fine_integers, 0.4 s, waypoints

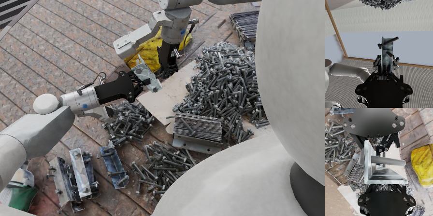R 463 10 237, 8 11 -99, 100 3 8, 14. L 442 69 247, 4 -100 3, 99 4 9, 3. Camera -12 181 811, 52 -18 -83, -33 -94 0
46252,985,23729,-21637,-22350,-2092,1373,44170,6935,24712,12044,11385,-11225,284

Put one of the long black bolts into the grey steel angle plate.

46267,2250,23129,-21570,-22217,-2175,0,44158,6966,24744,12072,11344,-11226,0
